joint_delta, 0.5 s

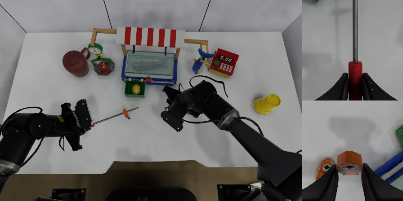R joints 32 101 -76 1 53 -109, 329 -86 91, 19 18 -96, 59 76 26, 28. L joints -10 74 -53 -14 61 67, 248 214 123, 16 -27 -95, -94 -33 -7, 16. Camera 127 2 757, 31 -1 -95, -2 -100 0

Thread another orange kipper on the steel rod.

R449560401699599514494 L500500500500500500484
